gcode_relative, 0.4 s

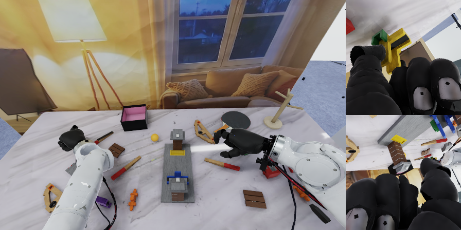R 459 -170 172, -8 67 -73, -98 -19 -7, 34, tips -60 -109 191, -48 -152 203, -50 -116 104, -25 -109 113, -14 -106 107. L 576 453 68, 45 49 -75, 32 69 64, 29, tips -23 118 209, -9 144 208, -23 116 122, -2 109 119, 11 106 112. Camera 164 -9 619, 72 1 -69, 0 -100 -2

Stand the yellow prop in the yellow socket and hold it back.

T1 G91 G1 X0.0 Y0.0 Z0.0 A0.0 B0.0 C0.0 S36.5
T2 G91 G1 X-8.3 Y5.3 Z13.7 A5.6 B14.1 C-2.0 S0.0
